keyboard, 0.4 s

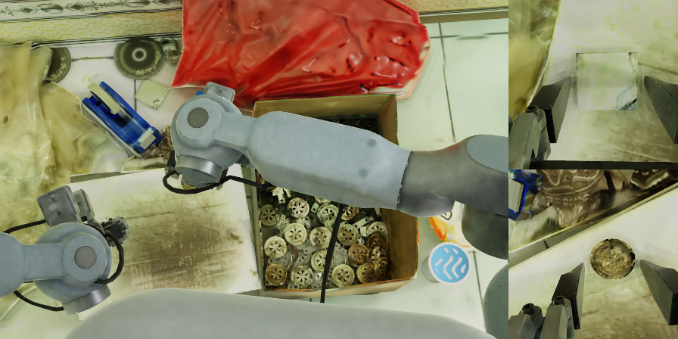R -104 1064 251, -16 99 2, 95 16 -26, 49. L -255 1068 160, -11 96 25, 91 0 41, 59. Camera 1178, 0 97 25, 100 0 0

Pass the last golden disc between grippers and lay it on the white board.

R> d25 r45 w2 q2 L> d12 r33 w5 k2 q4 l3
